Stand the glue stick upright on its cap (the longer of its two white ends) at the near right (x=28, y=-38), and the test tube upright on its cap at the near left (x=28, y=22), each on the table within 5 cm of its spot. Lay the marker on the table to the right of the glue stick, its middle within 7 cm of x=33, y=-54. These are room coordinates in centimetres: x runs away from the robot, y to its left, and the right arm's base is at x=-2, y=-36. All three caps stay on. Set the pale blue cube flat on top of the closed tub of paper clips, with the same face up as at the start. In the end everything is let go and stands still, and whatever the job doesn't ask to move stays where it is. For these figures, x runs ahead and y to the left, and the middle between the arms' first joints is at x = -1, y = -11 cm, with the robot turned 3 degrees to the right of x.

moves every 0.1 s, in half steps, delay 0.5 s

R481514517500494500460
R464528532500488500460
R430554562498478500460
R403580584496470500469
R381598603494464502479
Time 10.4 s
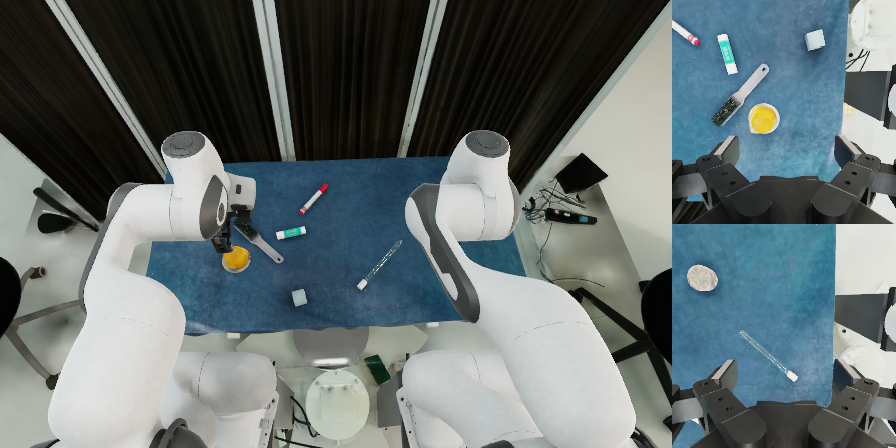C562 R563710357501600502503501400085e566628237 L439711357500600502503502400085e441628237

R371606614492460501489
R368610622492458501500
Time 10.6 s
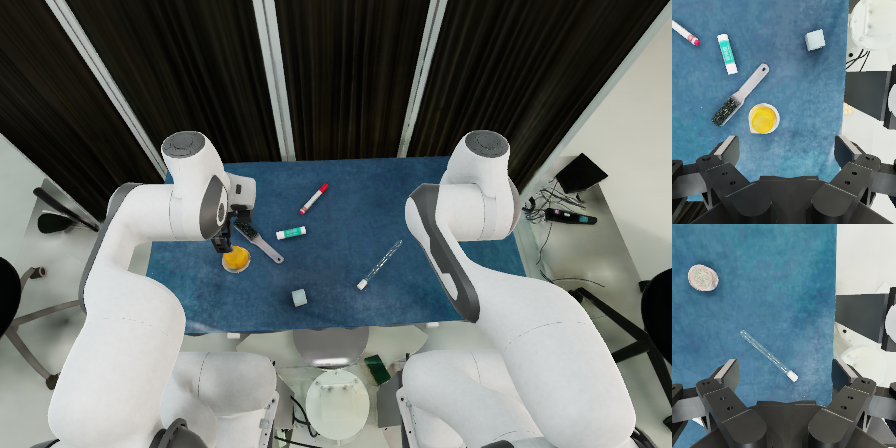C562 R563710358502600502503502400077e566628238 L439711357500600502503502400085e441628237

R370610626492458501500
R370610628492460503500
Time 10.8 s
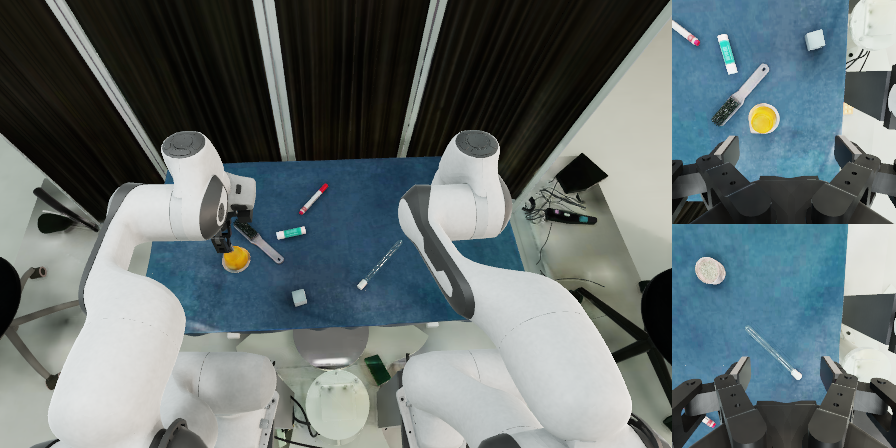C562 R559713362502600504508504400058e567626242 L439711357500600502503502400085e441628237

R372610628492460501500
R372610630492458501500
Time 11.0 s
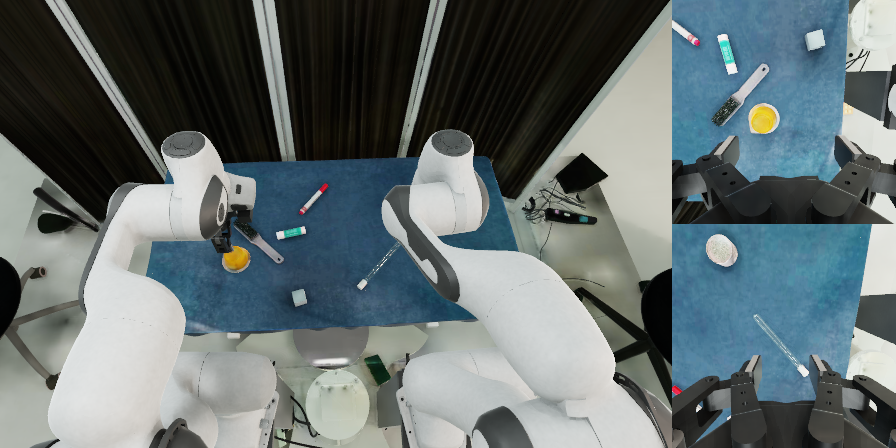C562 R550719368502600504517504402042e566623251 L439711357500600502503502400085e441628237

R371612632494458500500
R371612632496458500500
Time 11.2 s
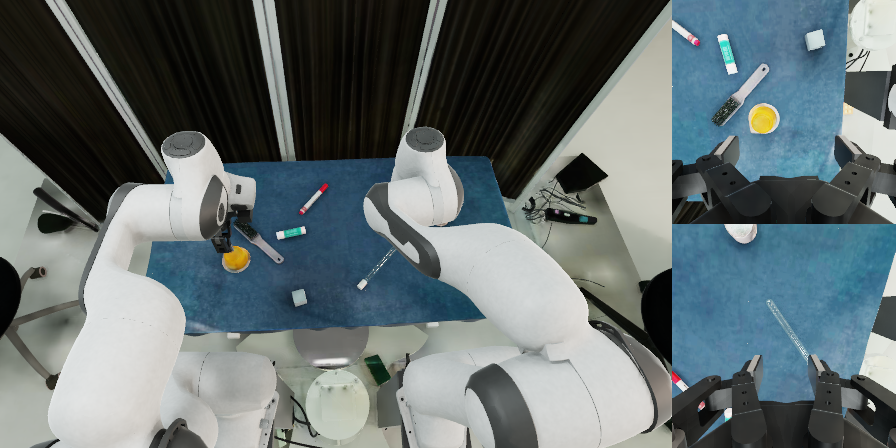C562 R538728378502600504530503405041e564620268 L439711357500600502503502400085e441628237

R371614632496458500500
R371614632496458500500
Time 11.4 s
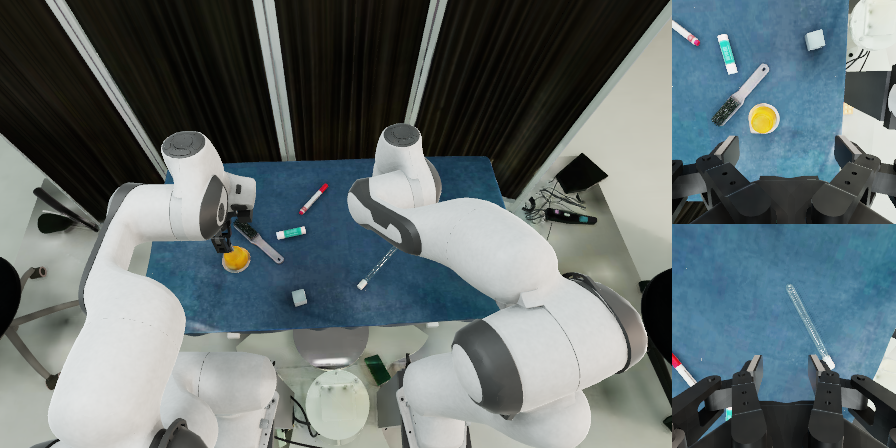C562 R531733383501600503537503407041e562620278 L439711357500600502503502400085e441628237

R369614634498458500500
R371612632498458500500
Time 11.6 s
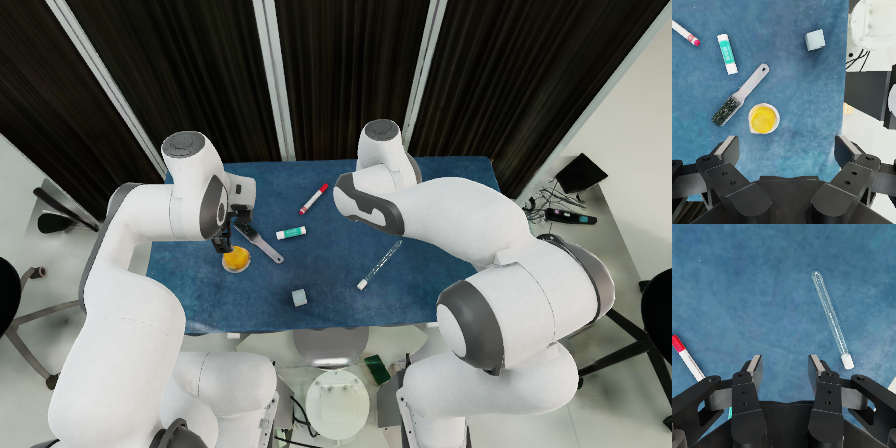C562 R522740391500600502546502411041e559622292 L439711357500600502503502400085e441628237

R376610628498460500500
R397594608496466498500
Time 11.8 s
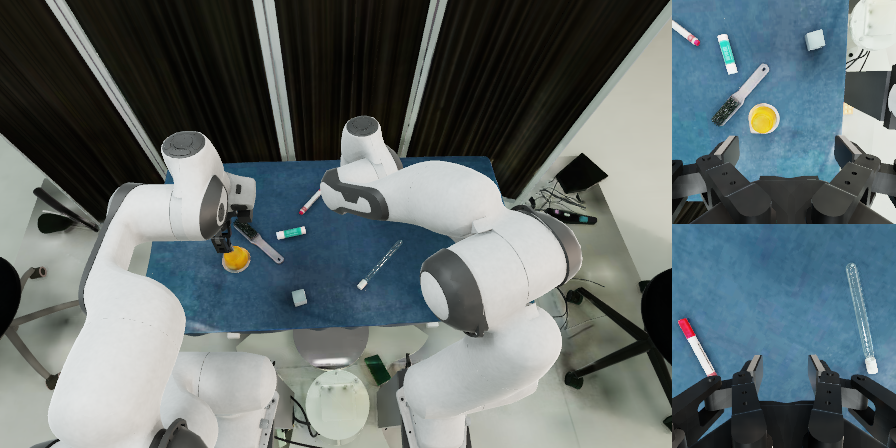C562 R513747400500600502554501416041e555626304 L439711357500600502503502400085e441628237

R418578589496472498500
R450550563496482498500
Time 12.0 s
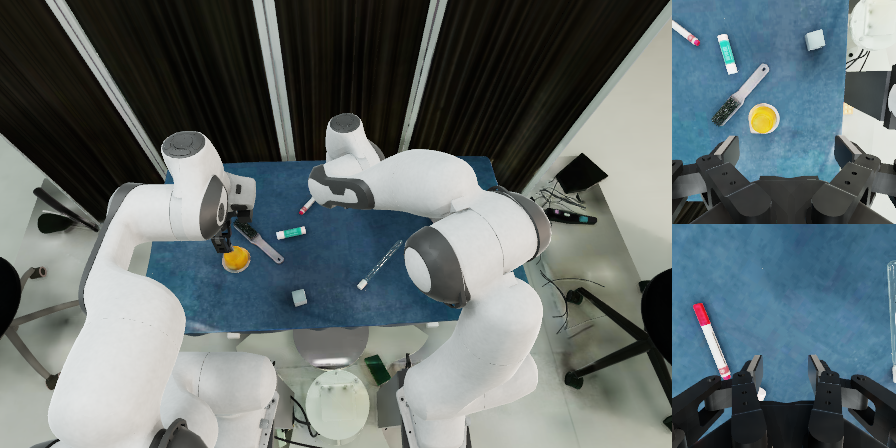C562 R504754408500600501563501422041e551632315 L439711357500600502503502400085e441628237

R473528540498488498500
R488512525498494498500
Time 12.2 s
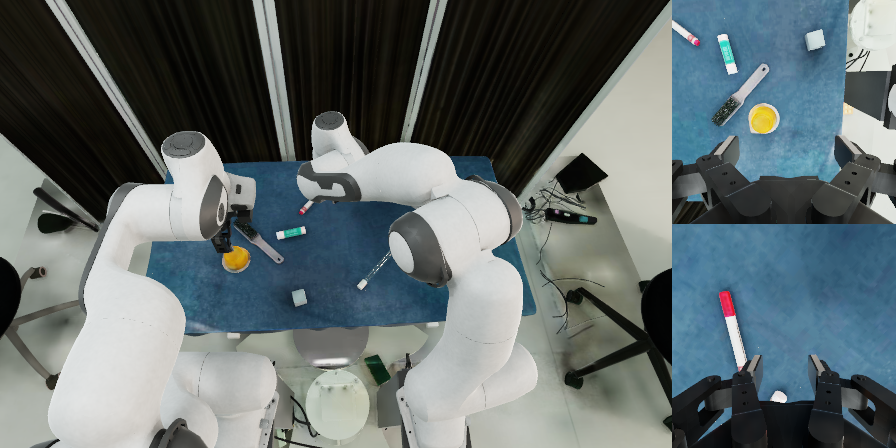C562 R495761416499600502570501429041e547640325 L439711357500600502503502400085e441628237

R495504514
R498504508
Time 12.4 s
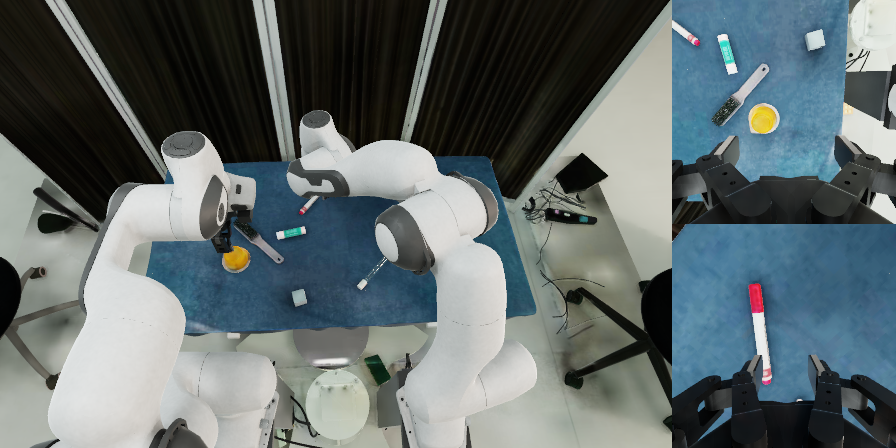C562 R487768423499600501576501435041e543649333 L439711357500600502503502400085e441628237

R498506504
R498508502
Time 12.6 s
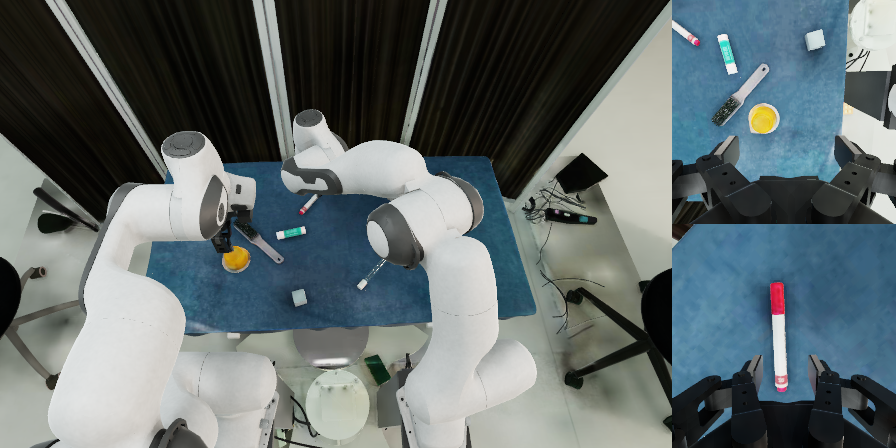C562 R483772427499600501578501437041e541655336 L439711357500600502503502400085e441628237

R498508502
R498506502
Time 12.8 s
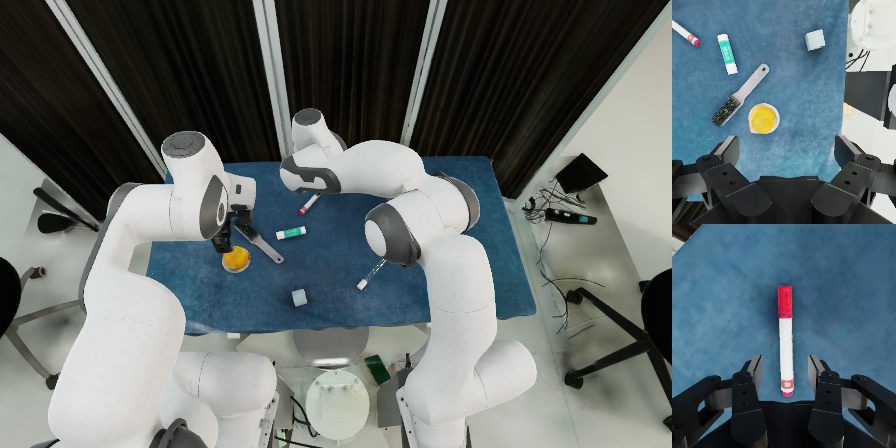C562 R483772428499600501578501438041e540656338 L439711357500600502503502400085e441628237

hold
hold
